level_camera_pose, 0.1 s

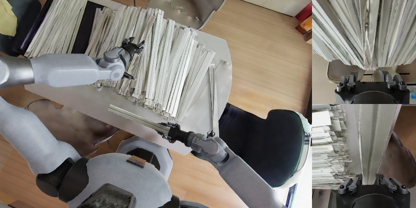R 7 831 49, -76 57 32, -38 2 -93, 33. L -87 759 484, 27 57 77, -94 0 33, 53. Camera 1001, 0 98 20, 100 0 0
R502708262424557532462502407033 L478690371527557577406500533053

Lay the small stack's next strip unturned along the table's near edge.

R496723259424557530463500407020 L478690371527557577406500533054
